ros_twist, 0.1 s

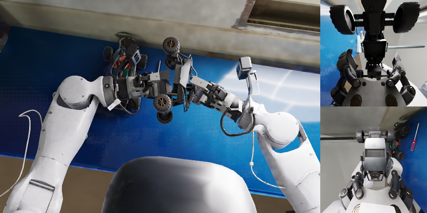R 484 -24 201, 41 91 -6, 0 -7 -100, 68. L 484 32 197, 27 -96 7, 0 7 100, 106. Camera 128 8 1199, 27 4 -96, 15 -99 0

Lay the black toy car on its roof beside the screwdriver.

right_twist: {linear: {x: 0.000, y: 0.000, z: 0.000}, angular: {x: 0.00, y: 0.00, z: 0.00}}
right_gripper: {position: 0.027}
left_twist: {linear: {x: 0.008, y: -0.024, z: -0.001}, angular: {x: 0.00, y: 0.00, z: 0.00}}
left_gripper: {position: 0.105}
